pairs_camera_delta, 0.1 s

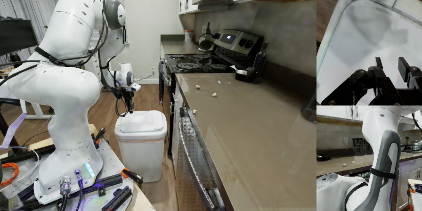R -205 40 1118, 1 89 46, -50 -39 77, 31. Camera 350, 0 -87 -49

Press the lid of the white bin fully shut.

position x=-17 y=+34 z=+35 rotation rx=+1.6 ry=-9.0 rz=-4.1 grip=+1
